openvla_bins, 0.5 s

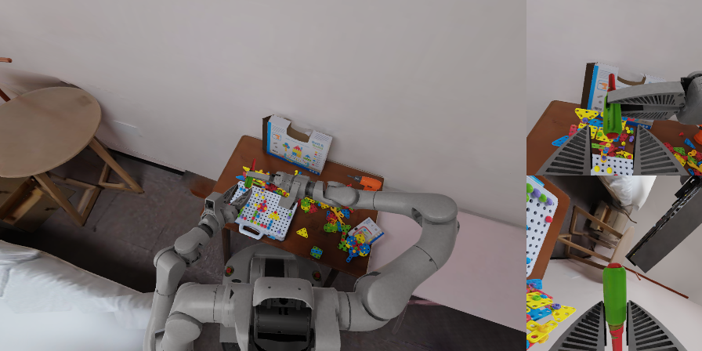R -45 -2 1162, -89 -21 41, -37 -21 -91, 26. L -80 56 1128, 46 -52 72, 89 21 -41, 55. Camera 1260, 1 -54 -84

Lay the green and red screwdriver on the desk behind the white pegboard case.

128 128 128 128 128 128 45 140 114 149 128 128 128 115
